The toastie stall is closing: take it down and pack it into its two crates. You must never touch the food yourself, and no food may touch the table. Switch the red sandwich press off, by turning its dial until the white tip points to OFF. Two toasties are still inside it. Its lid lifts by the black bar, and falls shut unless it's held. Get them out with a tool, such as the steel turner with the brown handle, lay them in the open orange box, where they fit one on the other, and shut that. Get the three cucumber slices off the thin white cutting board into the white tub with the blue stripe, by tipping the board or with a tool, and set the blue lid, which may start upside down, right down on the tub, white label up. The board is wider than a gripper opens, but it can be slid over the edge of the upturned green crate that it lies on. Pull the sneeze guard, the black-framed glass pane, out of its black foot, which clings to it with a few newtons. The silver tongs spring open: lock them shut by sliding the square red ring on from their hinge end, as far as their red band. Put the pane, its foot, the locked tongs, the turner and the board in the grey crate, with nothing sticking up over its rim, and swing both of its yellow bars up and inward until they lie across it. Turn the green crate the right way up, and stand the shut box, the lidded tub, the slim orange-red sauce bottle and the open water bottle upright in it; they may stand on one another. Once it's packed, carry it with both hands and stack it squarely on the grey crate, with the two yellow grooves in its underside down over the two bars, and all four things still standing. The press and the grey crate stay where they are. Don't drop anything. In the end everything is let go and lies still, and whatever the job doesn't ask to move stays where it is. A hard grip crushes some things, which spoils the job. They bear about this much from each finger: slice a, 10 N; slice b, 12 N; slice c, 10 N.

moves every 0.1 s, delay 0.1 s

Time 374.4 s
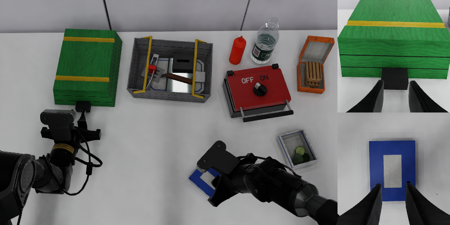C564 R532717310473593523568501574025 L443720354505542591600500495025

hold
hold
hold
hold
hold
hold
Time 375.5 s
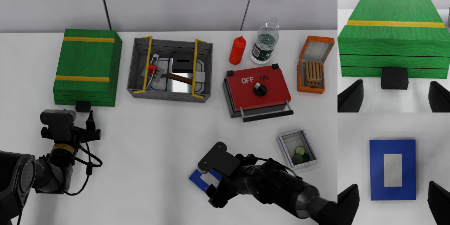C564 R532717309472593524568501574082 L443720354505542591600500495068

hold
hold
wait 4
R498511502
R496520503
R496523504
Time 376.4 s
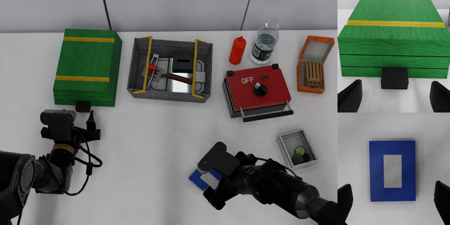C564 R532718310472593525567501574085 L443720354505542591600500495068

R496523502
R497520502
R497518501
R498515501
R499513500
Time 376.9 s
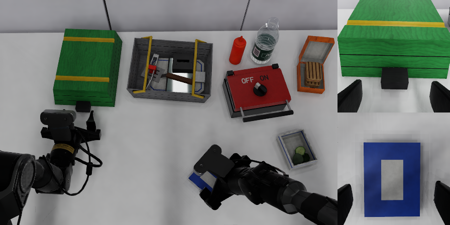C564 R531725311472593525567500575085 L443720354505542591600500495068

R499512500
R499513499
R499513499
R500512499
R500509499
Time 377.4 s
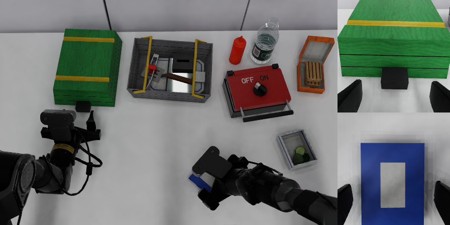C564 R530729312472593525566500575085 L443720354505542591600500495068

R501506499
R501505499
R501505498
R501505498
R501504498
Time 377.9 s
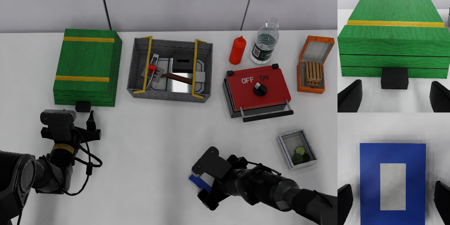C564 R530729312472593525566500575085 L443720354505542591600500495068

R501503499
R501502499
hold
hold
hold
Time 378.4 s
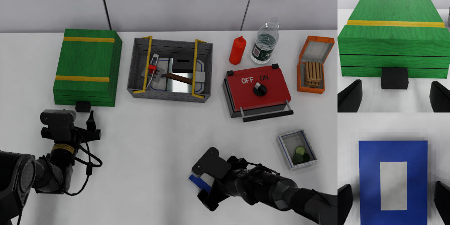C564 R530730311472593524567501574085 L443720354505542591600500495068

hold
R500500500500500500495
R500500500500500500495
R500500500500500500490
R500500500500500500490
R500500500500500500490
R500500500500500500490
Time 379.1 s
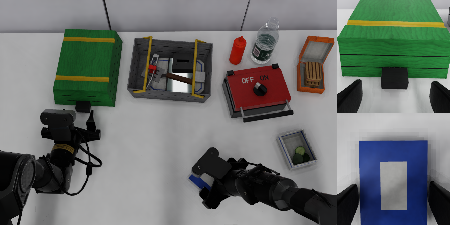C564 R530730311472593524567501574070 L443720354505542591600500495068

R500500500500500500490
R500500500500500500490
R500500500500500500495
R500500500500500500495
R500500500500500500495
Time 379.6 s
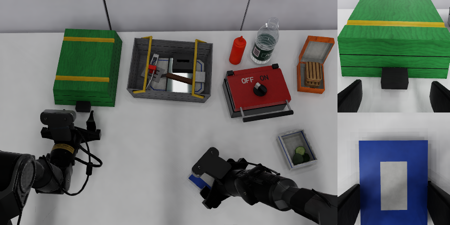C564 R530730311472593524567501574067 L443720354505542591600500495068

R500500500500500500505
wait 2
R506483501500501500500
R513465502500503500500
R526466505500507500500
R536474509500511500500
R542483512501512500500
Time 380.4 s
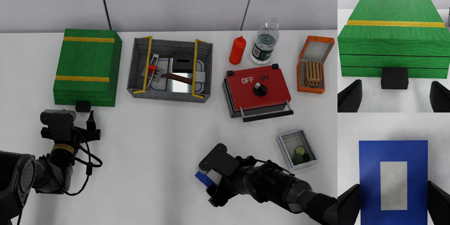C564 R536722312473593525572502570067 L443720354505542591600500495068

R531490506500509500500
R532492505500508499500
R536491506500509500500
R543490508501511500500
R530492505501508500500
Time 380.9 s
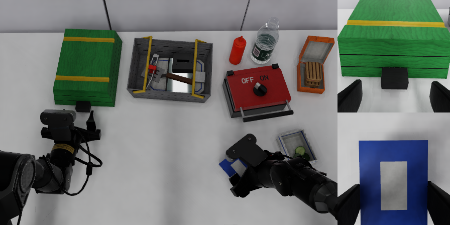C564 R552719315478593529581501558067 L443720354505542591600500495068

R530492505500508500500
R535492506500509500500
R542491508500511500500
R530492505500508500500
R530492505500508500500
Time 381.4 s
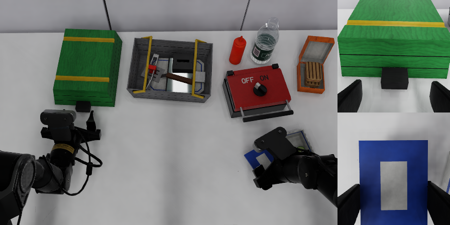C564 R566717318482593531588501547067 L443720354505542591600500495068

R535491506500509500500
R539490508501510500500
R529489507501508500500
R525489508502507500500
R523489508502506500500
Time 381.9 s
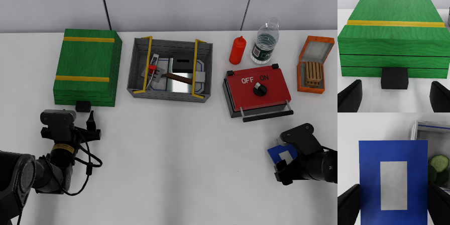C564 R578716319486594532593502536067 L443720354505542591600500495068

R522490507502506500500
R518490507502505500500
R515491506501504500500
R513491506501503500500
R511492505501503500500
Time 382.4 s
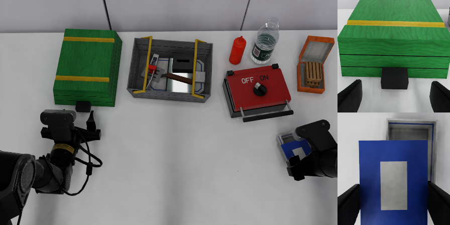C564 R585714321489593534596501529067 L443720354505542591600500495068

R511493504
R511494504501503500500
R511494505
R507494504
R504495503
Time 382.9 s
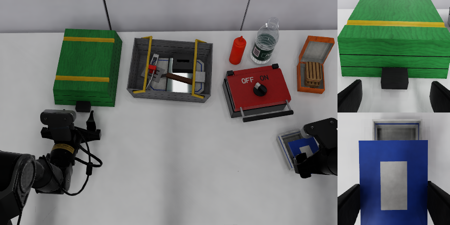C564 R589714321490593535596501526067 L443720354505542591600500495068

R502496503
R502496503
R502496503
R502496502
R502497502
R501498501
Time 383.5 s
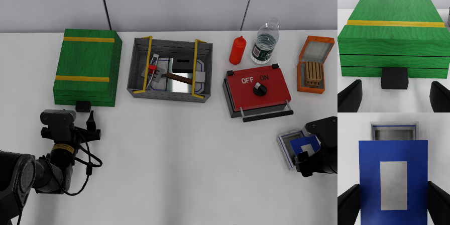C564 R589713322490593535597501526067 L443720354505542591600500495068

hold
hold
hold
R498501509497500495500 L500509508500500500491
R497502516494500490500 L500517516500500500491
R497503514494500491500 L501514516501500500495
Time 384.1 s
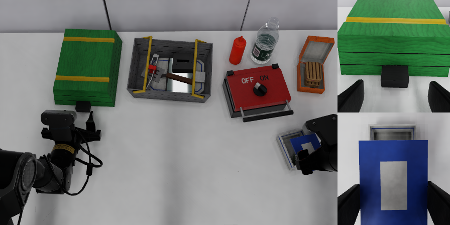C564 R589713325493594532597498526067 L443723355505543590600500495061

R498506512494500491500 L501510517
R498508510494499492500 L501508517
R497508510494499492500 L501508517
R499506507496499494500 L500505513
R499508503497500496500 L500502512
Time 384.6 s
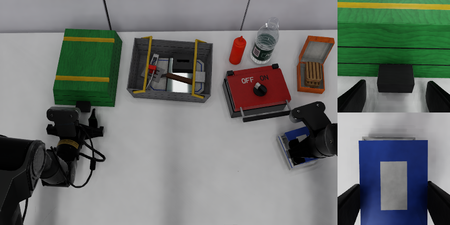C564 R588715330503597525596490528067 L443729360505543590600500495060

R499509501 L500501512
R499510500 L501501513
R499509501 L501502512
R499510501 L500501508
R499511501 L500500505
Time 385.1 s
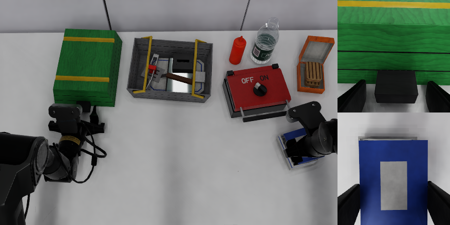C564 R588718330504597523596489527067 L443730364505542591600500495060

R499510500 L500499504
R499507500 L500499504
R499504500 L500499504
R499503499 L500499503
R499503499 L501499502
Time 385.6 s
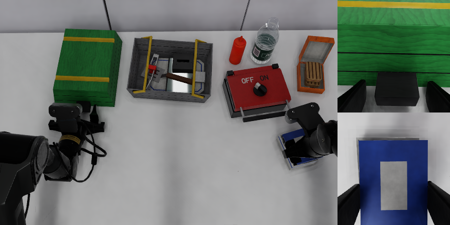C564 R588719330504597523596489527067 L443730364505541591600500495060

R498503499
R498502499
R499502500
hold
hold
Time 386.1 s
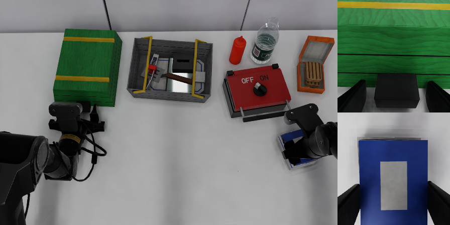C564 R588720330505597524595489527067 L443730365505542591600500495060

hold
hold
R499500501500500500490 L499499500500500500460
R497500502 L499499500500500500460
R496500502 L500500500500500500460
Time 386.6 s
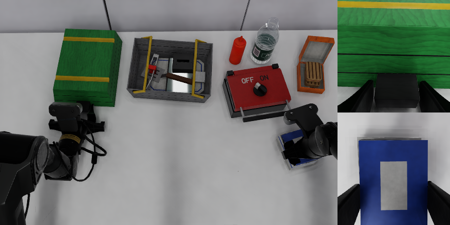C564 R588721330505597523595489527067 L443730365505542591600500495038

R496499503500500501490 L500499500500500500462
R497499504500500503490 L500499501500500500462
R498500504500500504490 L500500500500500500462
R497501504500500506490
R499501503500501507490
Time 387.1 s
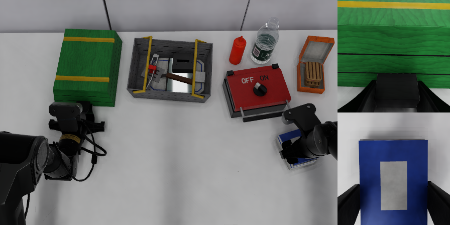C564 R587721330502597523596491528067 L443730365505542591600500495038

R499502503500501508490
R499502504501501508490
R499502504503500507490
R499502504505500505490
R500502502506500503490
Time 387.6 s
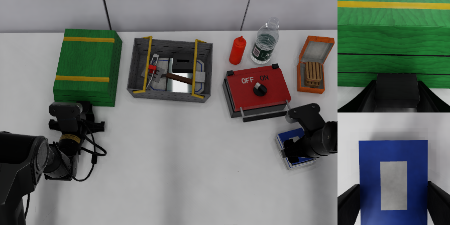C564 R586722331493597525596500527067 L443730365505542591600500495038

R500502502506500502490
R501502501506500502490
R501502501506500502490
R501501500505501502490
hold
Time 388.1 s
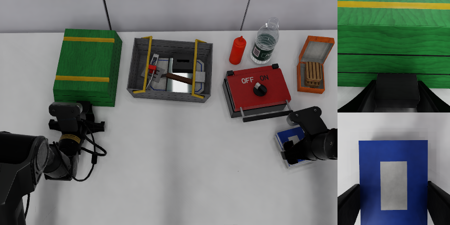C564 R586723332491594533596500527067 L443730365505542591600500495038

hold
hold
hold
hold
hold
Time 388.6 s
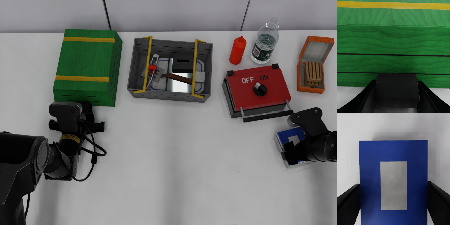C564 R586723332490594534596501526067 L443730365505542591600500495038

hold
hold
R501500499499499500518 L500485499500499499490
R501500499499499500518 L499470498500498498490
R500500499499499500512 L498462498500498498490
